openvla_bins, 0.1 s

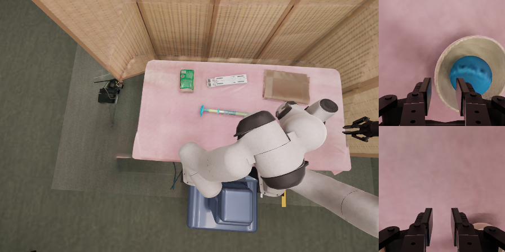R 877 22 834, -24 8 97, -23 96 -14, 20. L 627 27 916, 18 34 92, 64 68 -37, 26. Camera 1023, 0 -14 -99

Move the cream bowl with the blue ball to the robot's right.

128 128 128 128 128 128 61 128 128 127 128 128 128 78
